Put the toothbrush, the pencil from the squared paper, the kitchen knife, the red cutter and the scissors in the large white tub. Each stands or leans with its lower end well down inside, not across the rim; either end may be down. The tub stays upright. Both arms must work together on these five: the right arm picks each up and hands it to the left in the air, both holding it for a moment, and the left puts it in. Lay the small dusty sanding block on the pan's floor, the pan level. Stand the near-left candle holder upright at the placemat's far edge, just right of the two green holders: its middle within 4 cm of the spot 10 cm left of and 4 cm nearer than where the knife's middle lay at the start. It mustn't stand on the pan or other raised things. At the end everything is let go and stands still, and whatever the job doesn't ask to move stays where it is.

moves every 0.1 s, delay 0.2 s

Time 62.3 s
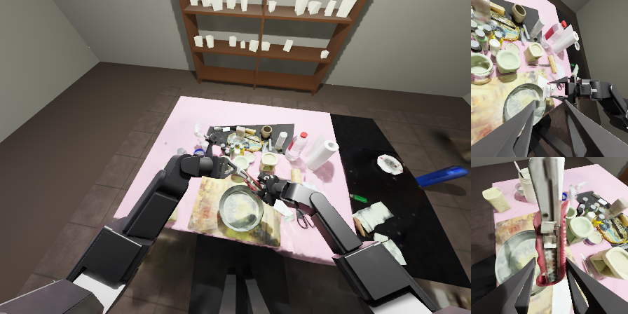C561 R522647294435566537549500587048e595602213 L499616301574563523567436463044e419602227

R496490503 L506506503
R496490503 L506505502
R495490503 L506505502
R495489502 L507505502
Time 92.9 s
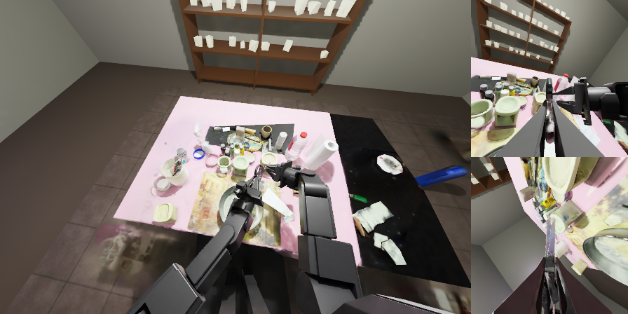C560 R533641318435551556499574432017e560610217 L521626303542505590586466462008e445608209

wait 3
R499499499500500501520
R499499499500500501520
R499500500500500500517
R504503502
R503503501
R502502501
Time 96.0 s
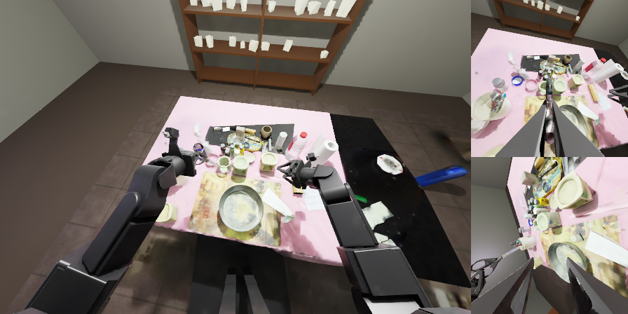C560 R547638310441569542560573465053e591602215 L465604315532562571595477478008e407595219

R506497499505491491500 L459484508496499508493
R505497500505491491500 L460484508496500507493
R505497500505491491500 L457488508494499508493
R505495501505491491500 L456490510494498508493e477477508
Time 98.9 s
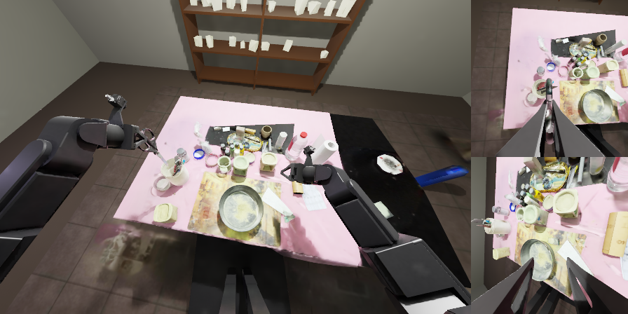C560 R553638309454581537587549503053e606595220 L424596323516585551598493482008e379567231

R504500499503493493500 L479513530495499507493
R502499500503495495500 L485511521496498505493e499491522
R501500499502495496500 L494521511497498501493e500496511
R502501499503494495500 L497530506
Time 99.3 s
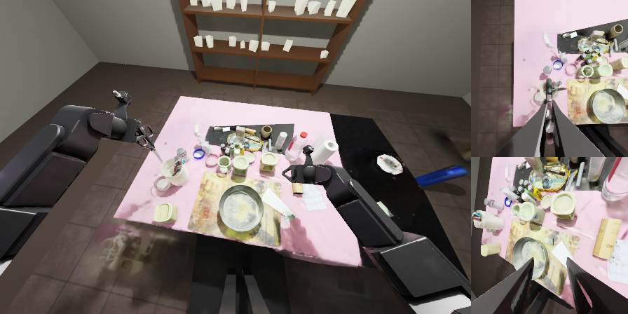C560 R555639309458583537591541511053e609593222 L418600331509589545598499483008e379566238

R503500499503495496500 L494529505
R503500499502496495500 L498531502
R502501499503495494500 L503536499
R500500499502495496500 L508537496
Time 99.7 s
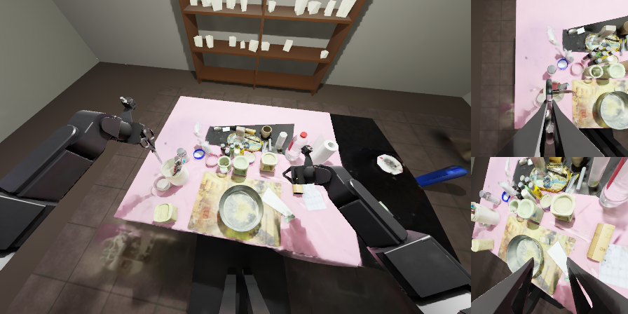C560 R556639308461584537592534520053e611591223 L414608335506589544599501484008e379565241

R502501499502495495500 L509537495
R502500500503494494500 L506536496
R501500499502495496500 L506533495
R501500499503494495500 L506536492
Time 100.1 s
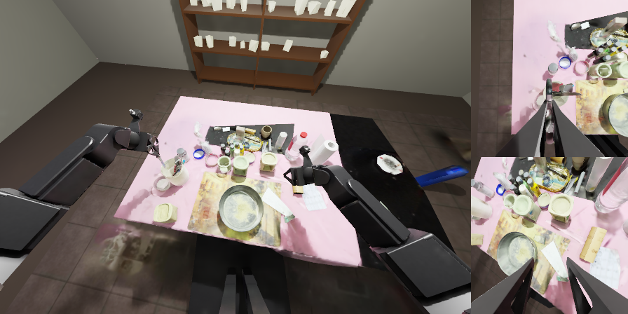C560 R557639308466586538593525528053e613589224 L413621334506589545599501483008e381569240

R502501499503493494500 L507537494
R500501499502495496500 L507534493
R501501500503496495500 L508536491
R500501499503494494500 L507536494
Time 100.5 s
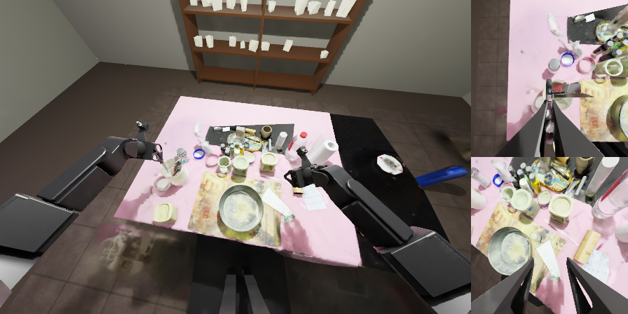C560 R558640308469587538592517536053e615588225 L413633332506589544599501484008e383572239

R500500498502495496500 L507533493
R501500500503494495500 L507527493
R501501500504492493500 L508519497
R500504499502491496500 L508517497
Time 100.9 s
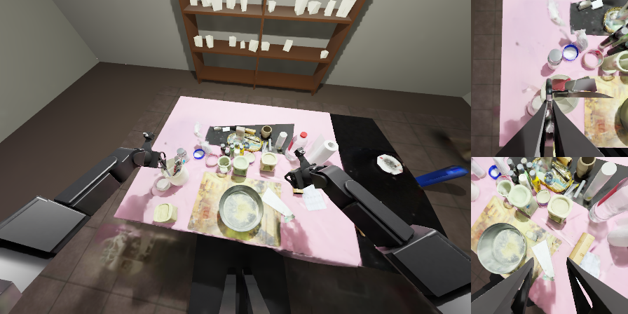C560 R558640308473588540590507544053e617586227 L412644330506590544599501484008e386576239

R500507499501490498500 L509518496
R501513499500490499500 L510513497
R501519499498490499500 L510508497
R499523499497490499500 L510504499500501499525
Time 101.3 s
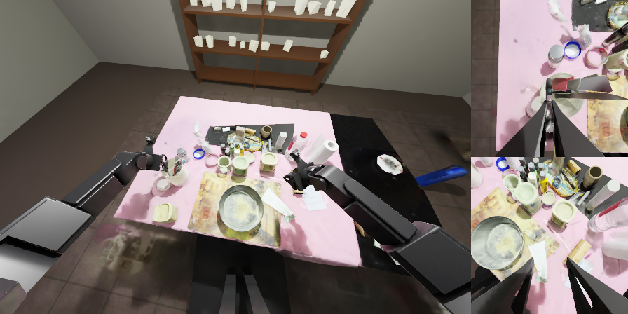C560 R556640308471587541582501558053e619584229 L412649329506590544599501484008e387577239

R497522501498490499500 L510503499500501499525
R497523501497491499500 L511503499500501499519
R496524500497491499500 L511503499e507508498
R494523501498490499500 L509490494
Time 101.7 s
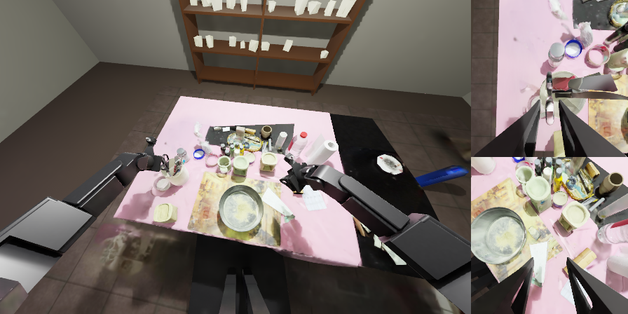C560 R553645308464587535570501571053e619583234 L412650329506590543599502484030e387577238

R492523500498490500500 L504475490
R490521501498492501500 L500461490
R491519500497493500500 L494455491503501501500
R491517500498494500500 L490454490503501501500
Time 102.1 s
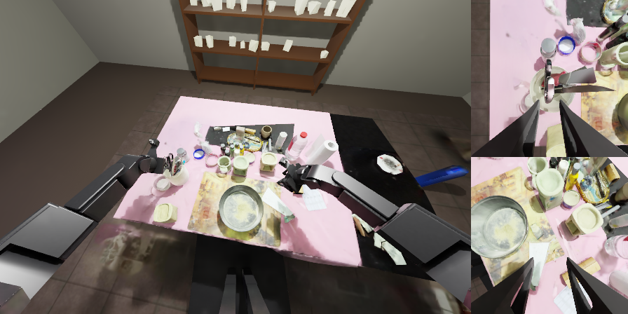C560 R551652308459587528557500582053e618583240 L417648325509591541599498483031e388578235

R494512501499497500500 L495469495
R493513499498496501500 L498483485502501502540
R491515499498494501500 L498490472501500501540
R492516501498494500500 L498491463501501501540
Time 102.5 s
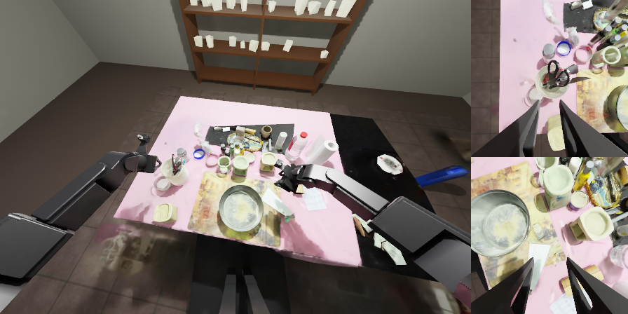C560 R548656309457587524549501587053e616583245 L415636321509590543599498484038e382572229

R492515500498494500500 L496493467501500502535
R493516500498494500500 L499497469502501501523
R492517500498493501500 L500501467502501501509e497491472
R494513500498497501500 L497499479e499494482
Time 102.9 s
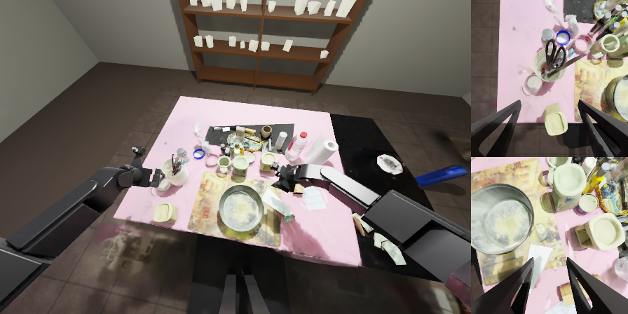C560 R546659309454587519540501592053e614584249 L415637306508590543599498485095e380569219

R496513500498497500500 L498498482
R494515498498494500500 L500498480
R493516500498494500500 L501505465
R494511500498497501500 L499502478499500501500
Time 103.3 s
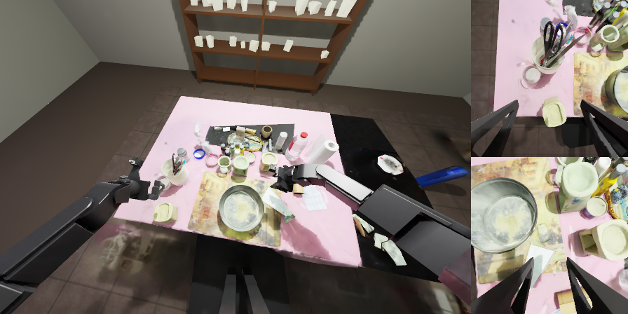C561 R546663305452587515532502595053e615585249 L417639293508589544599498486099e382568207

R495512499498496500500 L498498482
R495515498499494500500 L498498480504500501500
R493516500498494501500 L500505465
R495512499498497500500 L500503477
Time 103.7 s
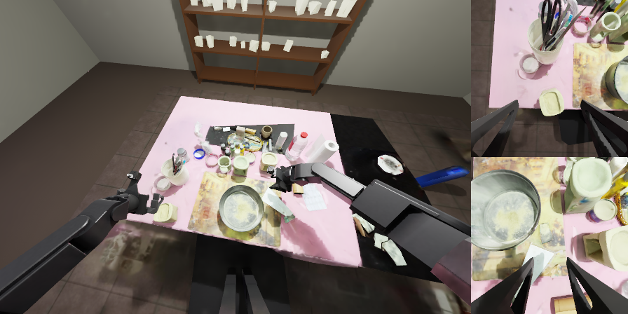C561 R545667305451587510522502597053e612584253 L418642281507589545599498487099e382565199

R497513500498497499500 L500501483
R496515498498494501500 L500502481503500501500
R496516500498494500500 L501508469e506494478
R497512500498496499500 L502505478
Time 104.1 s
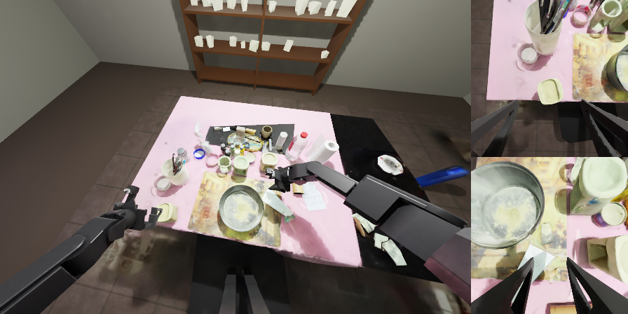C561 R544671305450586505514502599053e610584258 L417645270507589545599499487099e382561192

R496510499499497500500 L502508492
R497511498499497500500 L499511498
R496511497498497500500 L497516495
R496509499 L498515496
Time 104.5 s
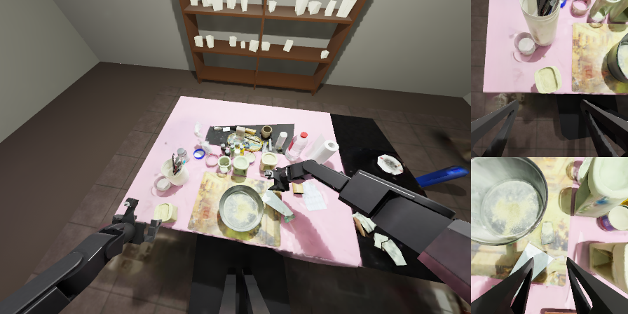C561 R544674305450587501506502600053e607584262 L418649262507589545599499487099e383560187

R496507500499499500500 L498511498500499501500
R497506499499499500500 L498508500
R496506498498499500500 L499508500
R495506499498498501500 L499508501
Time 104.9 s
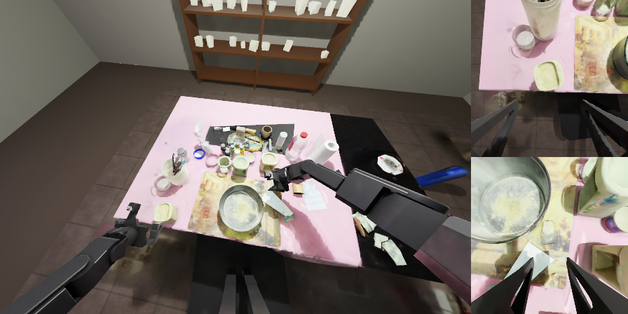C561 R544676305450587499503502600053e605584264 L418654259506589544599500488099e385562186

R495506499 L499507500
R496506500 L500507500
R497505498 L500504501
R496504498 L500502503
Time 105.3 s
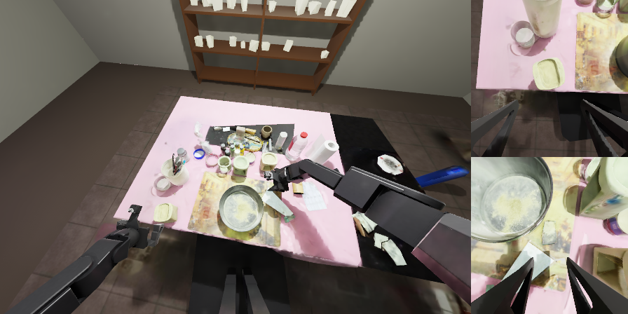C561 R544677305449586498500503600053e604584265 L417656258506589544599500488099e386564186

R495503499 L499500504
R495503499 L499500504
R495503499 L499500503
R496502499 L499500503
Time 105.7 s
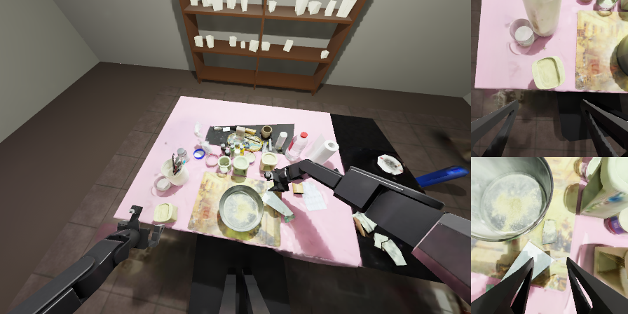C561 R544678305449586497501503600053e604584266 L418657258506590544599500488099e386564185

L500500503
hold
hold
hold
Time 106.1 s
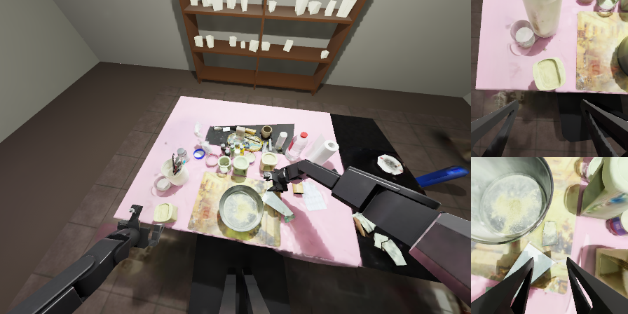C561 R543679305449586497501504600053e603584266 L417657259505589545599500488099e386564186

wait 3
R496507499500498500500 L501505503501495500500
R491515498500496499500 L502510507501491500500
R486522498500496499500 L505517512500487499500
R484525499500497499500 L503521515500485499500
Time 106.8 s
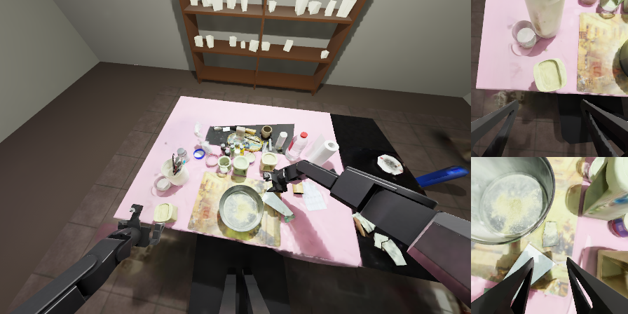C561 R542681304449586496499504600053e600585267 L418658260503589546600501492099e388567185

R491525499 L502521515501488500500
R494522499 L501521511500492500500
R501515500 L498520508499496500500
R503509500 L496519509
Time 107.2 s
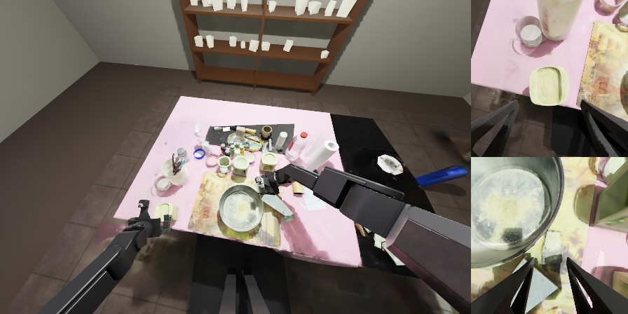C561 R535689303449586494495504600053e590588271 L420666266496588547600499509099e397578186

R503506502 L496518509
R501506502 L497519508
R498506502 L498520507
R498507500 L497520507
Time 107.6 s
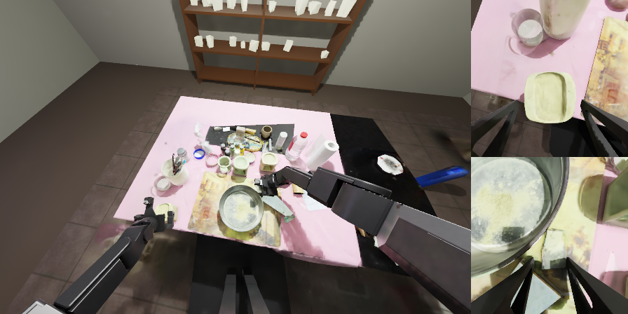C561 R534693303450586494495504600053e585589273 L419673270495589546599500511099e400583191

R499506498 L497512504
R500506496 L497504501
R501505494499499499460 L499500498500500500460
R501505494499499499460 L499500498500500500460
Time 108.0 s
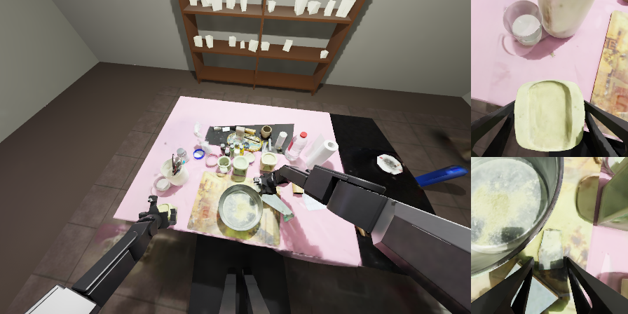C560 R532693309449586495496504600053e580588278 L416679277495589546599500511099e399586199

R502505491498499499461 L499500498499500500460
R502505491498500498462 L499500499500500500460
R502505491499500498462 L499500499500500500460
R502505491499500499462 L499500499499500500460
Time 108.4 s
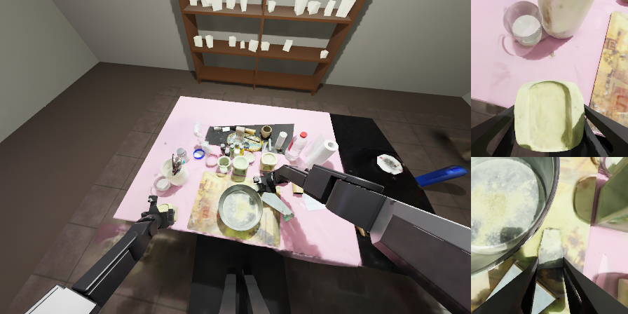C560 R531693310449586495496503600039e580588279 L416678277495589546599500511080e399586199

R502505490
R502505490
R506502491
R509500491
R513490491
R518481492
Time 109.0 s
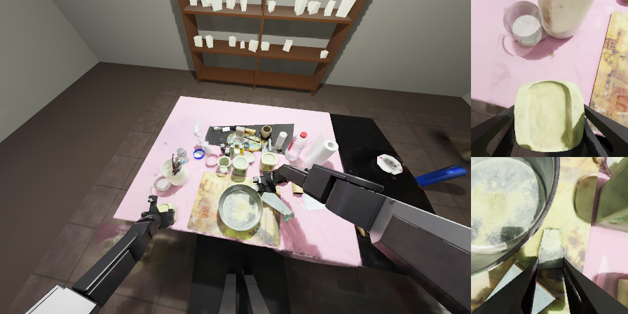C560 R531693310450586495495503600039e581588278 L416678277495589546599500511080e399586199

R517469497
R509461501
R499464501502499504490
R495464497501499504490
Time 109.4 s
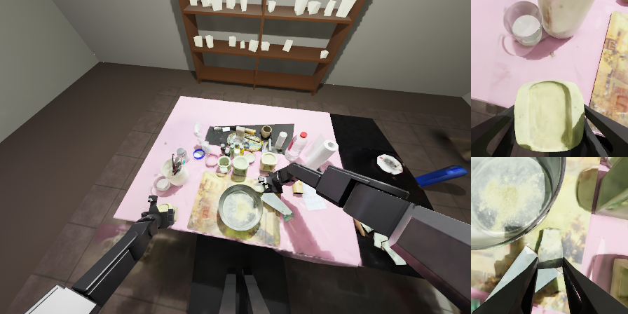C560 R539686308453588493496505600039e592586275 L416678277495589546599500511080e399586199

R494462492
R496460493
R486472488
R474485482e502512480
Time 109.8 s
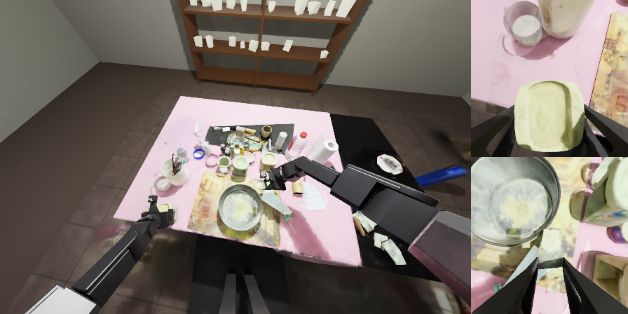C560 R538673308452587493496506600039e601583270 L416678277495589546599500511080e399586199

R465492472e494517478
R471493479500499504490
R469491484501499504490
R470492486
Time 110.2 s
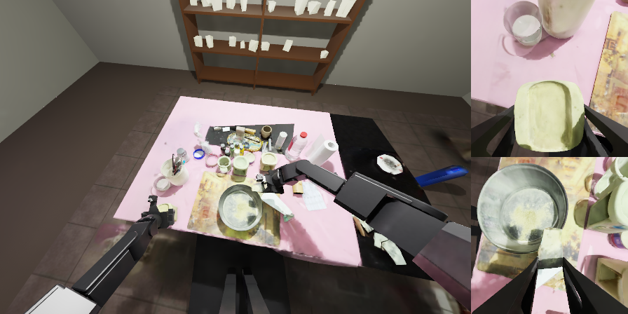C560 R531669301453588493496505600039e603586264 L416678277495589546599500511080e399586199

R460492477500499504490
R468494478499498504490
R472494481499499503490
R472494482
